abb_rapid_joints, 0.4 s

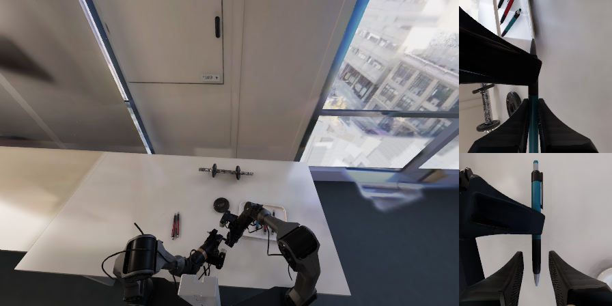R joints 33 104 -58 41 54 -63, 203 -29 70, -26 42 -87, 88 -26 -39, 29. L joints -76 101 -23 -48 -47 94, 208 15 64, 71 -45 -54, -52 20 -83, 9. Camera -100 -42 952, 71 4 -71, 6 -100 1
T_ROB_R: MoveAbsJ [33.4,104.4,-58.4,41.0,54.4,-62.8], vmax, fine, tool0;
T_ROB_R: g_MoveTo 29.4;
T_ROB_L: MoveAbsJ [-75.9,101.3,-23.0,-48.2,-47.4,94.1], vmax, fine, tool0;
T_ROB_L: g_MoveTo 9.0;

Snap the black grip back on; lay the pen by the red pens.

T_ROB_R: MoveAbsJ [32.2,103.1,-59.1,39.9,56.4,-61.9], vmax, fine, tool0;
T_ROB_R: g_MoveTo 30.0;
T_ROB_L: MoveAbsJ [-74.3,100.4,-22.7,-49.4,-45.7,93.2], vmax, fine, tool0;
T_ROB_L: g_MoveTo 0.0;
